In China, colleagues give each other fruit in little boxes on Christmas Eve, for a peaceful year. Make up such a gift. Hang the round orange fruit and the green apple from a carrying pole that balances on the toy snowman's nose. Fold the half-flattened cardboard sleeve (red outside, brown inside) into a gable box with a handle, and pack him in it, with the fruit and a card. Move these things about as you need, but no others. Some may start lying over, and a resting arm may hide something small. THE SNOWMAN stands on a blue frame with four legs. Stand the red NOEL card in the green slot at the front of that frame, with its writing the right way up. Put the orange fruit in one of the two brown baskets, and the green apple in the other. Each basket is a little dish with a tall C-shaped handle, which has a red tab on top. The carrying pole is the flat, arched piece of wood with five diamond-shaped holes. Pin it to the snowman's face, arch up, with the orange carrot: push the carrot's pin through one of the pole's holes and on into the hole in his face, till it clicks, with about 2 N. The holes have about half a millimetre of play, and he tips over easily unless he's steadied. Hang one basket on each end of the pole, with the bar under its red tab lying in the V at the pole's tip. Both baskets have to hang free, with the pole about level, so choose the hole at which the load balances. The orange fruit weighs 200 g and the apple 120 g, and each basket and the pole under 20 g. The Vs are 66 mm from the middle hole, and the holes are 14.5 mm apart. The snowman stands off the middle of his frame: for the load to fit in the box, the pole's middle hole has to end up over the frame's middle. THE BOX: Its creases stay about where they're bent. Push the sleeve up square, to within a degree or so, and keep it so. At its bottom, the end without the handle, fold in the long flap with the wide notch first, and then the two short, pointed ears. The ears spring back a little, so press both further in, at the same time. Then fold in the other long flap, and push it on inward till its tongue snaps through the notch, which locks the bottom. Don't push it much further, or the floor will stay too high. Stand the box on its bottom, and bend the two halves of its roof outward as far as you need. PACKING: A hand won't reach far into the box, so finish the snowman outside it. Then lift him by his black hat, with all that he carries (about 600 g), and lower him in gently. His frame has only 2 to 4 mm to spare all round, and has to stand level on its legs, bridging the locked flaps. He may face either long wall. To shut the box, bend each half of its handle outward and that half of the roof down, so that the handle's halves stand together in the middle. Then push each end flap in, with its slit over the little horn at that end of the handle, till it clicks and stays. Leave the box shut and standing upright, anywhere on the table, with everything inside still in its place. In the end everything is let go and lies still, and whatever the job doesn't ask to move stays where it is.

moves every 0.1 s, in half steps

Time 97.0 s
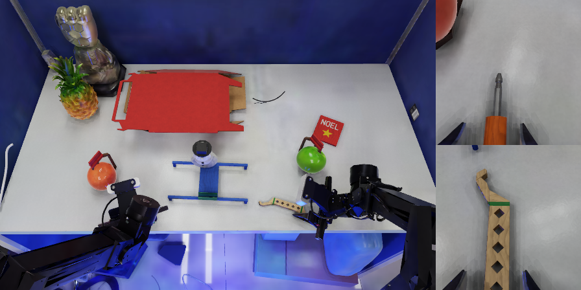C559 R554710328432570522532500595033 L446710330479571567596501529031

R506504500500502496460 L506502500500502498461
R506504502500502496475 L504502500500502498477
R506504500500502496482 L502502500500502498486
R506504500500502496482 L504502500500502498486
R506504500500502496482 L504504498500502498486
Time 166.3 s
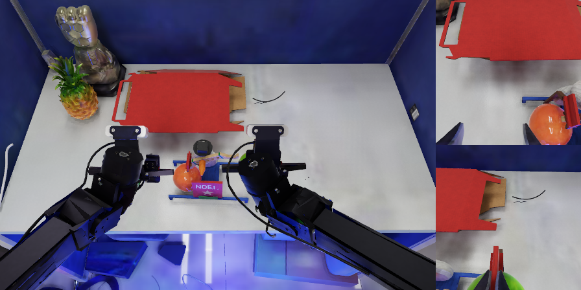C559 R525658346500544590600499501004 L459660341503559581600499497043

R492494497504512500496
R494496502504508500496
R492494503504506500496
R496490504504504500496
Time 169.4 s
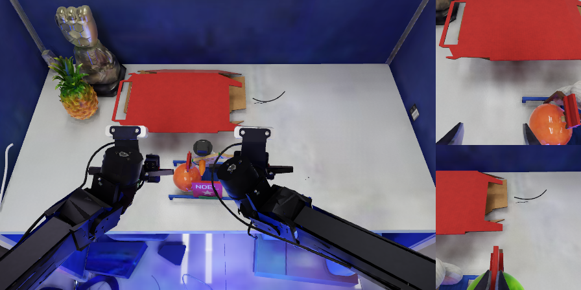C559 R520659346504543590600499496004 L458660341503559581600499497043

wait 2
R488498501502500502496
R476498502504500502496
R470502502
R474506500
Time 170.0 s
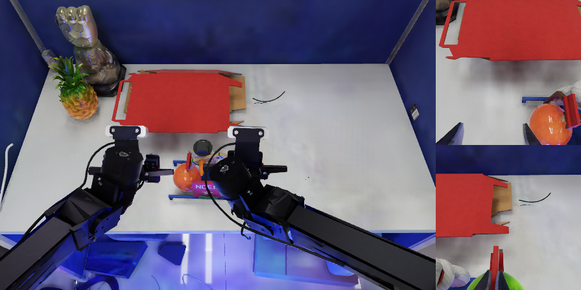C559 R516658346503541591600499497004 L458660341503559581600499497043

R478504501
R478504501
R486506499
R492506499
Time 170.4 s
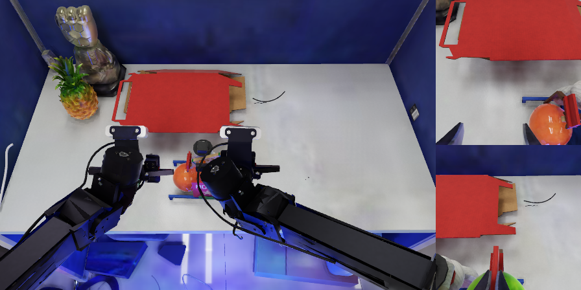C559 R513658346503541591600500497004 L458660341503559581600499497043

R498514500
R498522500
R500528500
R500530500
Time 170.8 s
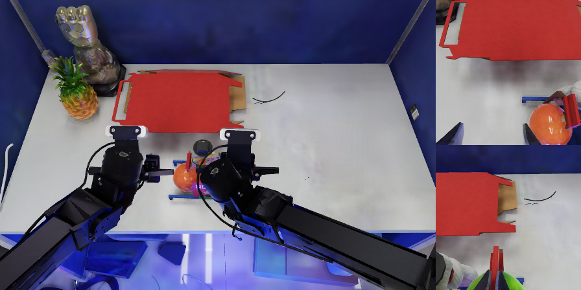C559 R513661346503541591600500497004 L458660341503559581600499497043

R502532502
R504536504
R504540502
R504540500
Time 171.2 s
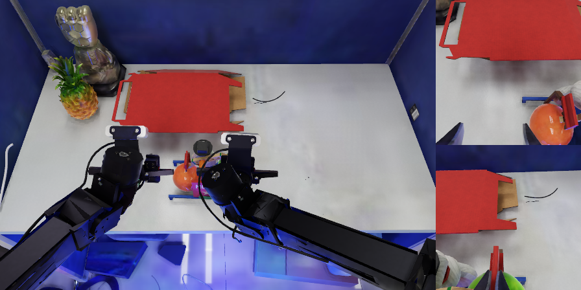C559 R513665347503540592600501496004 L458660341503559581600499497043

R500542498
R498544498
R496544498
R496542498
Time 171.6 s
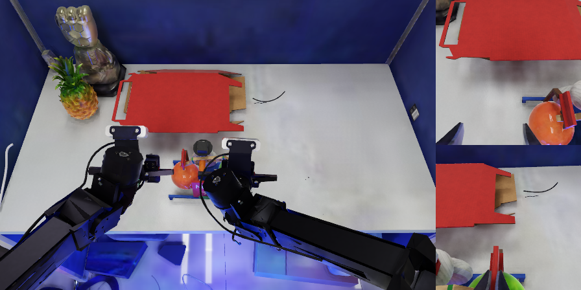C559 R514670347504540592600501495004 L458660341503559581600499497043

R496530498
R496520498
R496516498498498498514
R496516498496498498511
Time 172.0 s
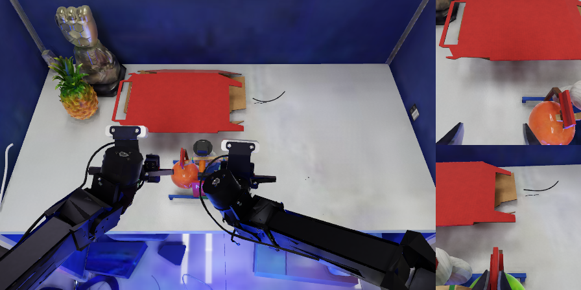C559 R513671347504539592600501495010 L458660341503559581600499497043

R496516496496498498508
R498518494
R498518496496498498500
R498518496496498498500
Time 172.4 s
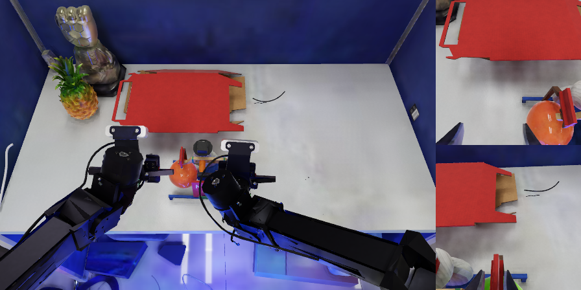C559 R513671347504539592600502495014 L458660341503559581600499497043

R500518496494498498500
R500518496494498496500
R499510482494498496500
R498502470494498496500
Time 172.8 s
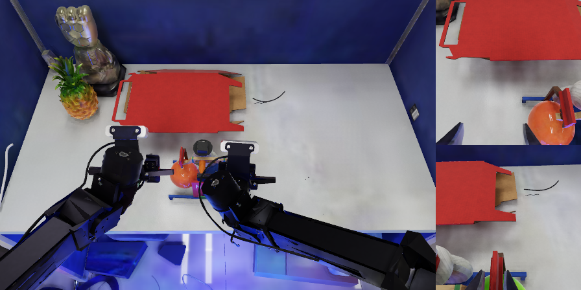C559 R513671346504539592600501496014 L458660341503559581600499497043

R498494464
R500494464
R502502476
R503508488
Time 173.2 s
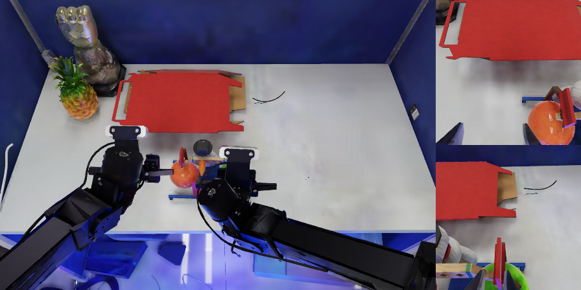C559 R513668341504539592600500496014 L458660341503559581600499497043

R502512494
R500512496
R500512496
R500512496
R500512496
R500512496
R500512496
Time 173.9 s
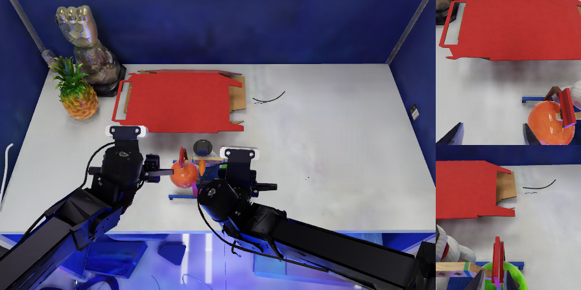C559 R513668341504540592600500495014 L458660341503559581600499497043

R500510496
R498508498
R498508498
R498508498
R498508498
R498506498
R498506498
R498506498
R498506498
R498506498
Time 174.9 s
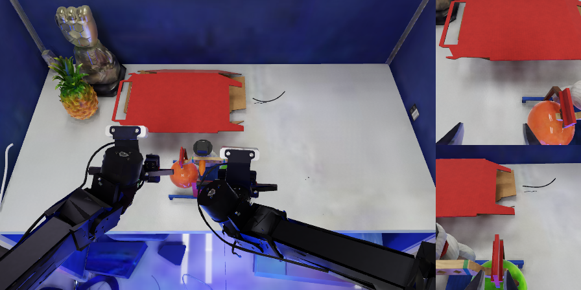C559 R513669341504540591600500496014 L458660341503559581600499497043

R498506500
hold
hold
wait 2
R505480478
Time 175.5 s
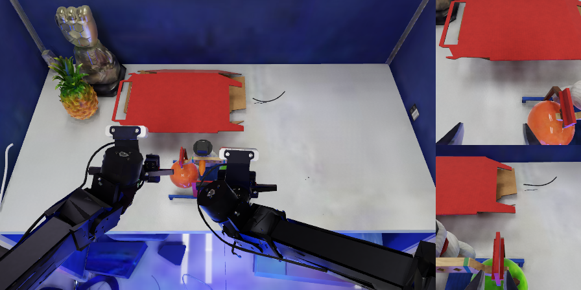C559 R513670341504541591600499496014 L458660341503559581600499497043

R511460457500498502500
R513454457
R523466480502486498500
R532474494500472496500
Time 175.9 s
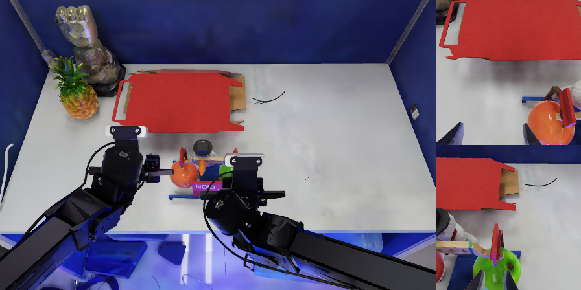C559 R516663334497542591600500503014 L458660341503559581600499497043

R523482516500462496500
R510496529500458496500
R504510534500454496500
R501510538502452496500
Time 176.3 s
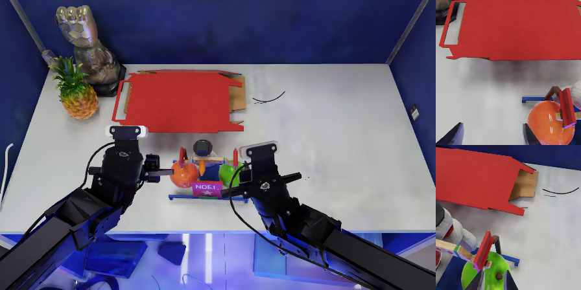C559 R520664339476544586596499527014 L458660341503559581600499497043

R497508540502452498507
R497510540502452498507
R497514538502452498510
R500514536502452498507
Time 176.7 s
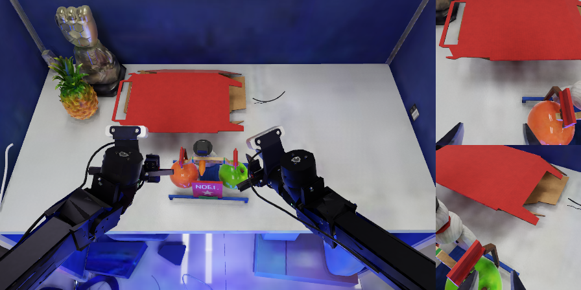C559 R523669347454547576585499552025 L458660341503559581600499497043

R498506532504458498510 L528500500
R494500528506462498507 L560500500
R496500526506464498500 L576500501
R495496516504476500500 L542500501
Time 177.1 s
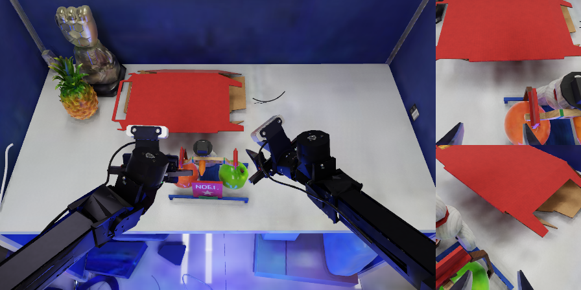C559 R524671353440547565573499568032 L469660341505559581600500495043

R497500514504478500507 L538500501
R499504518502474500507 L554498502
R504508524502470498500 L574500499
R499502512502478498500 L540500499
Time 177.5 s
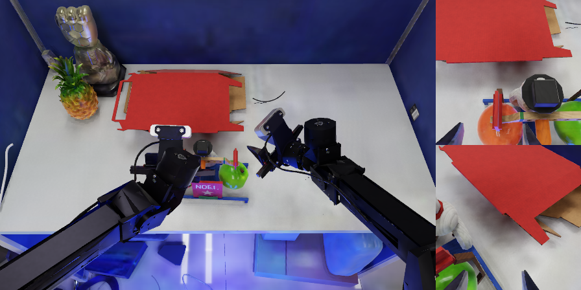C559 R525673358432547556563499577039 L481660341505559581600500495043

R497502510502476500507 L538500501
R499504518502472500507 L554498502
R504510524500470500500 L574502499
R501506510500478500500 L540502499
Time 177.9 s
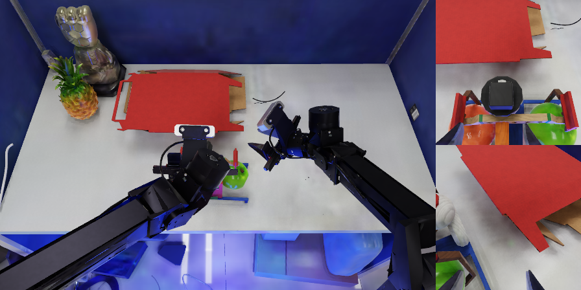C559 R525675362425548546552499586045 L492660341505559581600500495043

R501508512500472500500 L508500501
R504510526502462500500 L494498502
R508520533500456498500 L496498502
R506524530498454498500 L496500502
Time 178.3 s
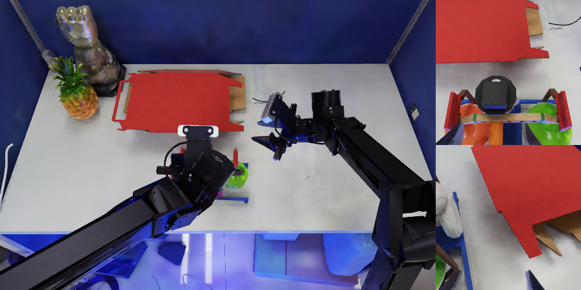C559 R527678370418550529533499594045 L493660341504559581600500495043

R500528532498452500500 L496500502
R500532532498454502500 L496500502
R499522514498468502500 L496500502
R494516506498480504500
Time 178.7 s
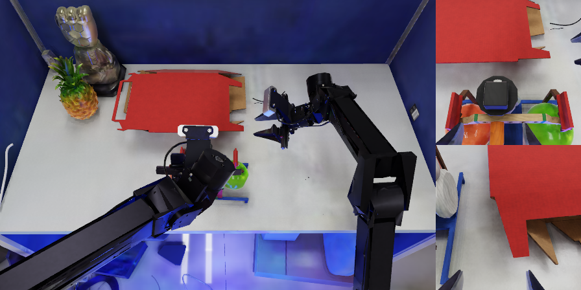C559 R528685377415552510511500599045 L492660341503559581600500496043

R487508511500486506500
R487512513500490506500
R489512509498492504500
R489504507500492506500
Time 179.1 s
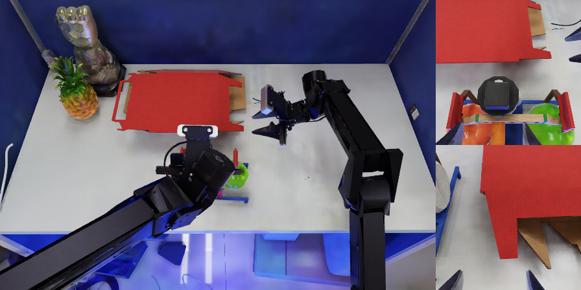C559 R527689381415552506506499600045 L492660341503559581600500496043

R492502505500494506500
R492500503498494506500
R492500503498494506500
R492500501498494506500
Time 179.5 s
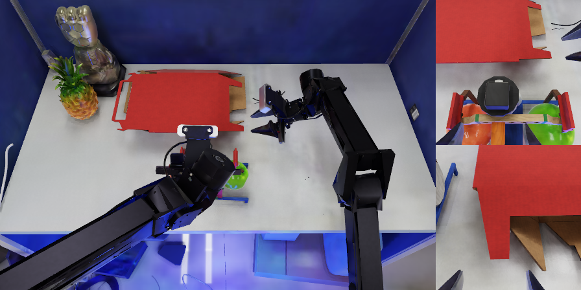C559 R526691384415552504504500600045 L492660341503559581600500497043

R492500501498494506500
R492494497500496506500
R492492493498496506500
R494488494
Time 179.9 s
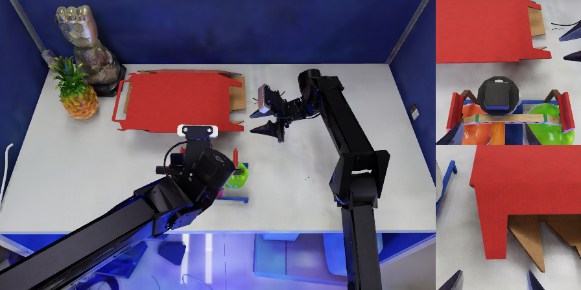C559 R526692384415552502502500600045 L492660341503559581600500497043

R494488494
R494492494
R494490496
R494490496
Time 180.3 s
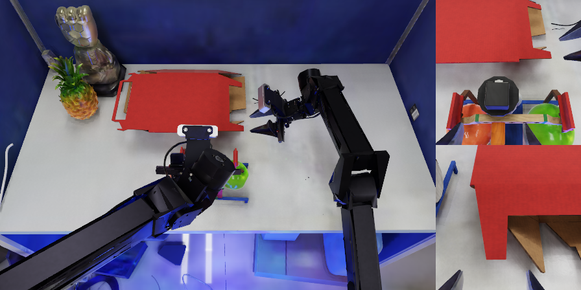C559 R526692384415552502502500600045 L492660341503559581600500497043

R494490494
R494490494
R494490494
R494490494
R494490496
R494488496
R494488496
R494490494
R494490494
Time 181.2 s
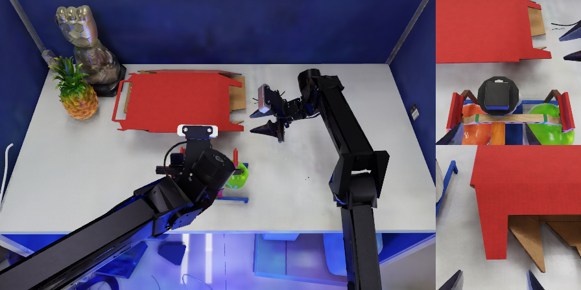C559 R526692384415552502502500600045 L492660341503559581600500497043

R494490494 L501514518
R494488496 L502526536
R494486496 L504520528
R494486496 L508514525
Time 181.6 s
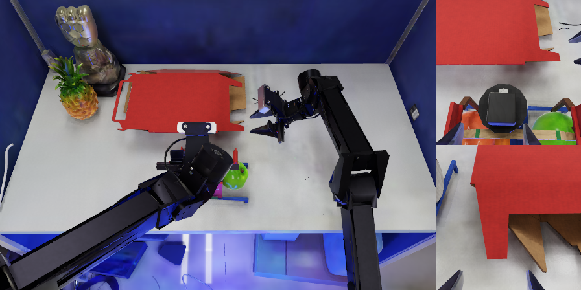C559 R526692384415552502502501600045 L491664346501559581600501498043

R494486496 L510512527
R494486496 L506516524
R494486496 L507512520
R496488496 L509508517
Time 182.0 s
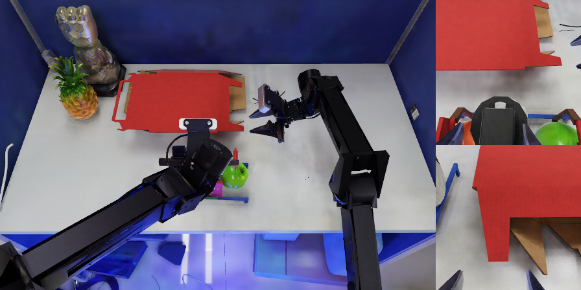C559 R525691384414550501502501600045 L492667350501559581600501498043

R498492498 L509508515
R500496500 L507504513
R500496500 L507500509
L506498502
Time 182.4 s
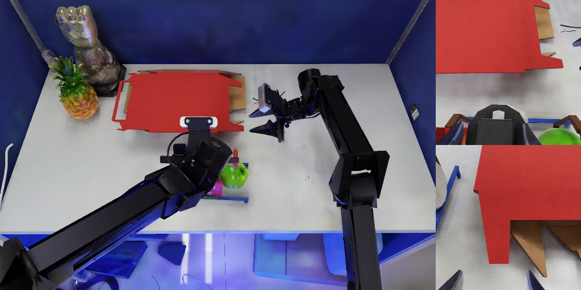C559 R525691384413550501501500600045 L492669352501559581600501498043

L506498500500502498460
L506498500500502498460
L508498501500504496466
L508498501500504496466
L508498499500504496466
L508498499
L508498501
L508492499
L508486499
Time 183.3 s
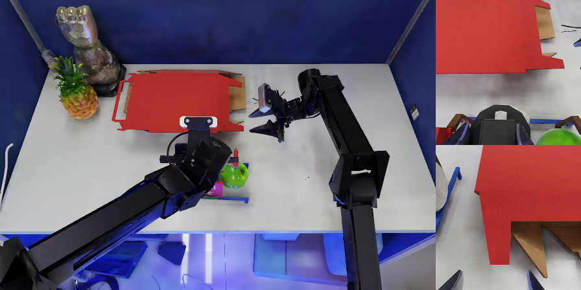C559 R525691384413550501501501600045 L492669352501559581600501498035

L508486499
L508488501
L506488500
L506486500
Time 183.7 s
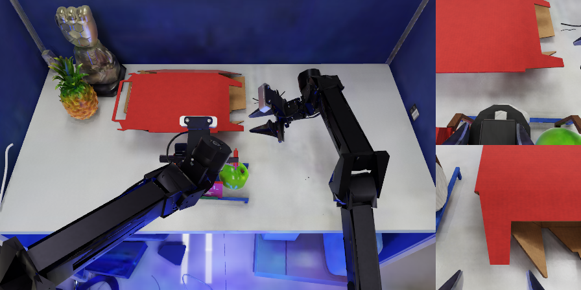C559 R525691384413550501501501600045 L492668352501560580600501498035

L506486500
L506488500
L506488500
L506486500
L506488500
L506486500
L506486500
L506486500
L506488500
L506488500
L506488500
L506488500
L506488500
L506488500
L506484500
L506482502
L504482502
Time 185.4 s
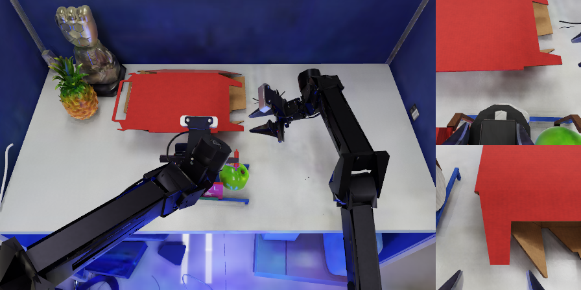C559 R525691384413550501501501600045 L492668352502561579600501497035

L504482504
L502484504506498498490
L502482506506498496490
L502482506506498496490
L502482506506498496490
L502482506506498496490
L502484506506498496490
L502484506506498498490
L502484506506498498490
L502484506506498496490
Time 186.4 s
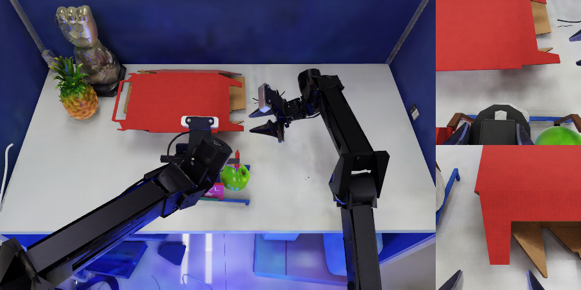C559 R525691384413550501501501600045 L493668351503561579600501496035

L500484506506496496490
L499484508506496496490
L497484508506498498490
L497484508506498498490
L497484508506496498490
L497484508506496496490
L498494506506496498490
L500502504506496498490
L500506504506496498490
L498510504
L500510502
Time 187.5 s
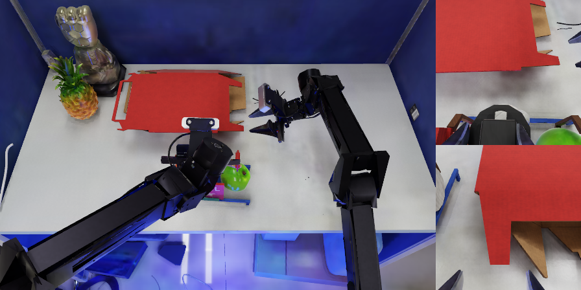C559 R525691384413550501501501600045 L493668351503559580600501496035

L500508502
L500508502
L498510502
L500510502
L500508502
L500508502
L498510502
L498510502
L500510502
L500508502
L498510502
L500510502
L500508502
L498510502
L500510502
L500510502498498498514
L498508502498498498512
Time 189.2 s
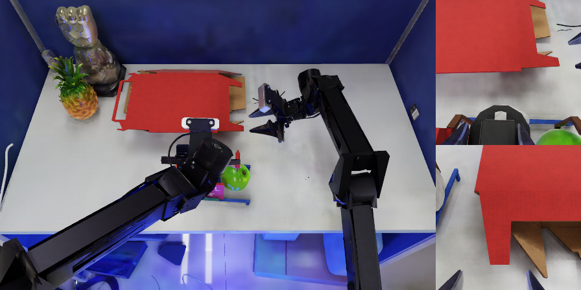C559 R525691384413550501501501600045 L493668351502559581600501496036

L500510502498498498510
L496520496
L494524496494500504500
L494524496494500506500
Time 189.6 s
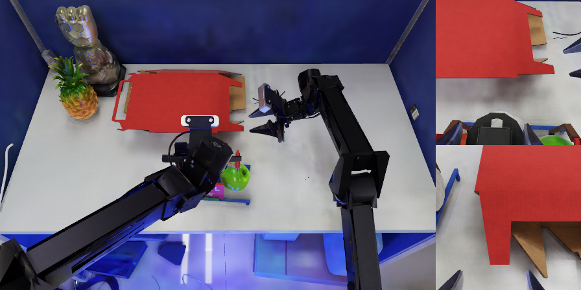C559 R525691384413550501501501600045 L494666352504557582600497497045

L500518494494504506500
L505510492494506506500
L503512492494506506500
L497520492493504508500
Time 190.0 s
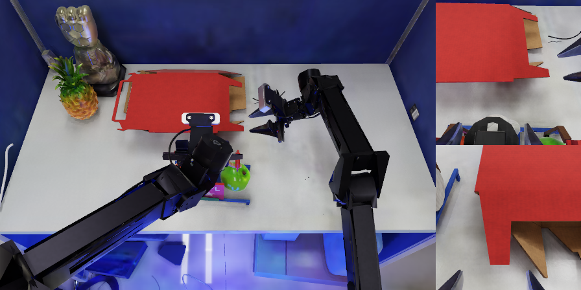C559 R525691384413550501501501600045 L494664353506556583600496496045

L495526492491502507500
L495528492491502507500
L495528492491502507500
L495528492491502507500
L495528492491502507492
L495528492491502507492
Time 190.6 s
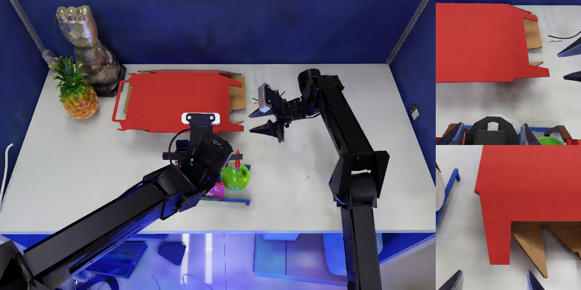C559 R525691384413550501501501600045 L494664352506556583600497496041

L495528492491502507495
L497528492491502507500
L496524494494500506500
L498518498496500504500
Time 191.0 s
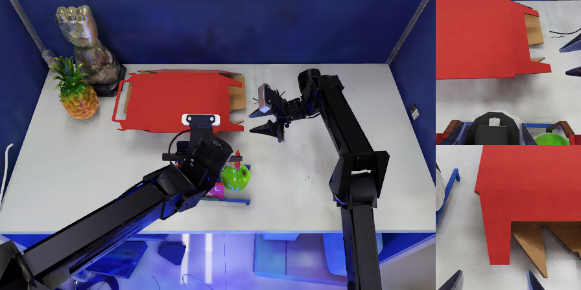C559 R525691384413550501501501600045 L494665352505557582600498495039

L498518498
L498518498
L498518498
L498516498
L498516498
L498518498
L498518498
L498518498
L498518498
L498518498
L498512498
L498506498
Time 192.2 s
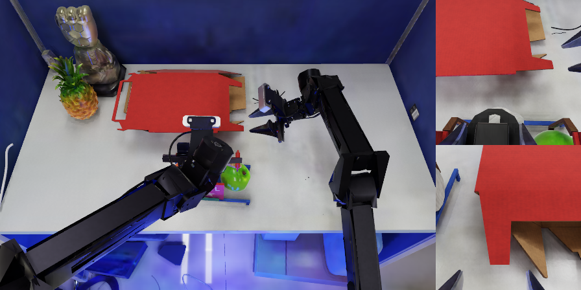C559 R525691384413550501501501600045 L494667352505558581600499495038

hold
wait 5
L500504502500500500495
L500508502500500500495
L502506502500500500464
